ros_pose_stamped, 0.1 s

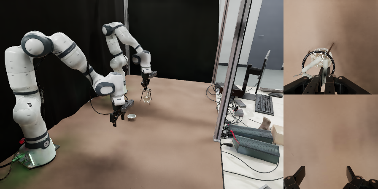R 339 -190 112, 0 0 -100, -15 -99 0, 88. L 339 379 147, 0 0 -100, -21 -98 0, 10. Camera 826 -1097 767, -31 86 -40, 94 33 0
right_pose: {position: {x: 0.3394, y: -0.1903, z: 0.1118}, orientation: {x: -0.997, y: 0.075, z: -0.001, w: 0.000}}
right_gripper: {position: 0.0878}
left_pose: {position: {x: 0.3389, y: 0.3795, z: 0.1472}, orientation: {x: -0.994, y: 0.106, z: -0.001, w: 0.002}}
left_gripper: {position: 0.0097}

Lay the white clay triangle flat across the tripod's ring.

right_pose: {position: {x: 0.3395, y: -0.1903, z: 0.1118}, orientation: {x: -0.997, y: 0.075, z: -0.001, w: 0.001}}
left_pose: {position: {x: 0.3409, y: 0.3783, z: 0.1492}, orientation: {x: -0.994, y: 0.107, z: -0.001, w: 0.002}}
left_gripper: {position: 0.0002}
